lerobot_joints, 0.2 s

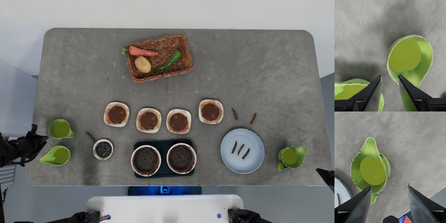R joints -72 102 89 -72 -26 -25, 183 -599 137, 41 8 -91, -64 -68 -35, 44. L joints 38 104 81 -57 18 -25, 325 484 86, 29 -16 -94, 83 -45 33, 21. Camera 303 -6 853, 18 -1 -98, -1 -100 1
{"right_j1.pos": -72.1, "right_j2.pos": 101.9, "right_j3.pos": 88.7, "right_j4.pos": -72.0, "right_j5.pos": -26.4, "right_j6.pos": -25.0, "right_grip.pos": 50, "left_j1.pos": 38.4, "left_j2.pos": 104.2, "left_j3.pos": 81.1, "left_j4.pos": -57.3, "left_j5.pos": 18.1, "left_j6.pos": -25.3, "left_grip.pos": 24}

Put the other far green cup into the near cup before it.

{"right_j1.pos": -72.1, "right_j2.pos": 101.9, "right_j3.pos": 88.7, "right_j4.pos": -72.0, "right_j5.pos": -26.4, "right_j6.pos": -25.0, "right_grip.pos": 51, "left_j1.pos": 38.0, "left_j2.pos": 106.4, "left_j3.pos": 81.6, "left_j4.pos": -55.8, "left_j5.pos": 18.0, "left_j6.pos": -24.5, "left_grip.pos": 25}
